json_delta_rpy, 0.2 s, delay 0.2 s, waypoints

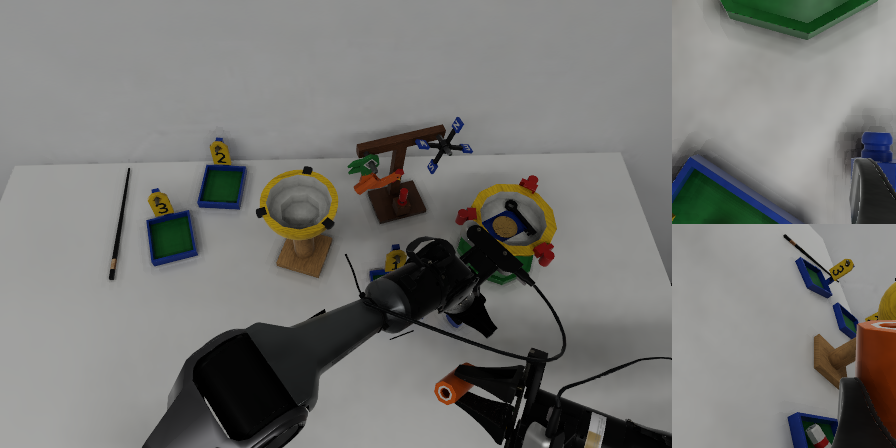R 158 -92 164, 48 83 -26, 66 -15 74, 27. L 307 -133 70, 24 -33 -91, -82 -57 -1, 17. Camera 18 67 782, 52 -2 -86, -4 -100 0

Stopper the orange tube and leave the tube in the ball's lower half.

{"right": {"position": {"x": -0.2, "y": 0.1, "z": 0.0}, "rotation": {"roll": 0.0, "pitch": 0.4, "yaw": -0.2}, "grip": 0.00}, "left": {"position": {"x": -11.8, "y": -1.6, "z": -5.1}, "rotation": {"roll": 1.2, "pitch": 0.9, "yaw": -1.3}, "grip": 0.18}}
